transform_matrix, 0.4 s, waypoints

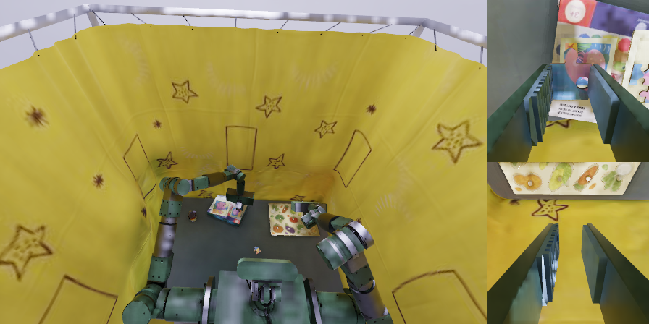R 485 -260 229, 64 0 -77, 0 100 -1, 18. L 520 80 111, 0 0 -100, 17 99 0, 28. Camera -117 74 1147, 70 0 -71, 2 -100 3
right matrix: -0.768 -0.005 0.640 0.485 -0.009 1.000 -0.003 -0.260 -0.640 -0.008 -0.768 0.229; gripper: 0.018
left matrix: -0.985 0.172 0.004 0.520 0.172 0.985 0.001 0.080 -0.004 0.002 -1.000 0.111; gripper: 0.028

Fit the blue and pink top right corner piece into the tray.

right matrix: -0.767 -0.003 0.641 0.486 -0.007 1.000 -0.003 -0.260 -0.641 -0.007 -0.767 0.229; gripper: 0.017
left matrix: -0.984 0.172 -0.048 0.528 0.171 0.985 0.017 0.102 0.050 0.008 -0.999 0.091; gripper: 0.023
